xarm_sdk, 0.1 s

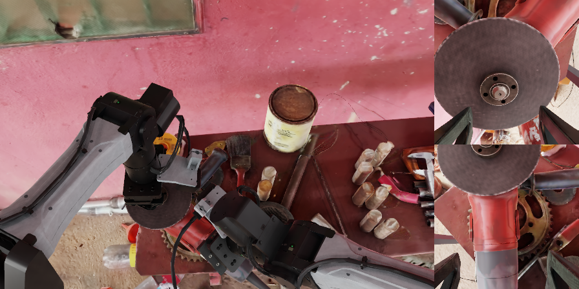R 247 -5 123, 43 44 -79, 70 -71 -1, 78. L 333 116 136, -4 1 -100, -100 6 4, 61. Camera 25 1 844, 49 -2 -87, -8 -100 -2
right.set_servo_cartesian([247.2, -4.7, 123.4, -179.1, -37.7, 44.1])
right.set_gripper_position(673)
left.set_servo_cartesian([333.2, 116.1, 136.4, 177.9, 0.4, -93.5])
left.set_gripper_position(526)

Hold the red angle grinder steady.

right.set_servo_cartesian([243.2, 4.3, 108.2, -180.1, -37.1, 47.2])
right.set_gripper_position(667)
left.set_servo_cartesian([338.2, 111.7, 141.3, 178.9, 0.3, -95.7])
left.set_gripper_position(521)
